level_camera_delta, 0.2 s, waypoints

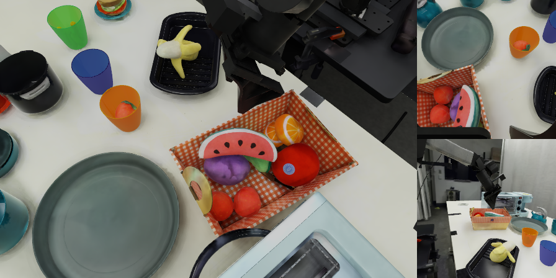R 52 384 282, -57 79 -22, -23 10 97, 66. Camera 556, 1 89 46, 100 -1 0

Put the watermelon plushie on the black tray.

R521523484515519498501
